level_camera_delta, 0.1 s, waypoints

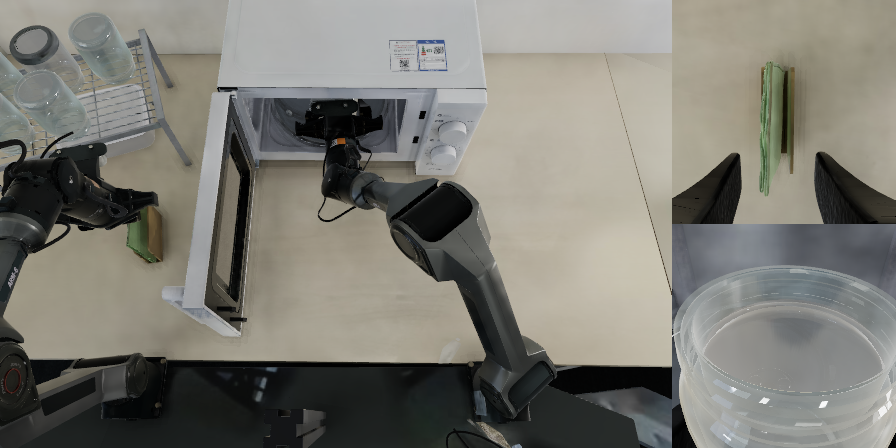R -11 765 573, -5 26 96, 100 -1 6, 74. L -374 716 309, -4 98 20, 99 0 17, 41. Camera 866, -2 93 38, 100 2 0

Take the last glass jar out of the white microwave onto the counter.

R500484485504499502459 L501500500500500500499
